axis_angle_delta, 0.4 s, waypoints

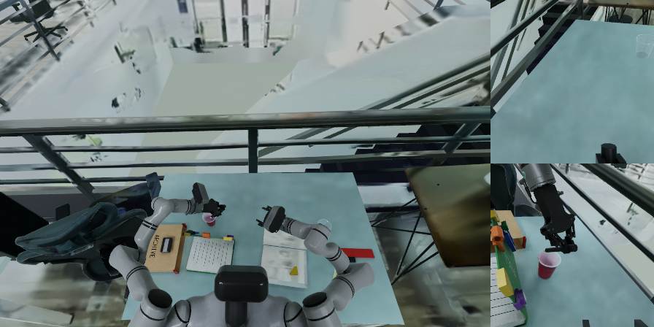R 394 -88 274, 55 53 -65, 83 -47 31, 55. L 463 109 209, 34 -62 -71, -92 -39 -10, 15. Camera -72 -48 1233, 62 4 -78, 2 -100 -3

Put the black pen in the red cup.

right position: -2.8 5.7 -0.9; rotation: -0.63 0.15 0.76 8.3; gripper: 4.8
left position: 2.1 2.5 -1.3; rotation: -0.85 -0.18 0.49 11.9; gripper: 0.0
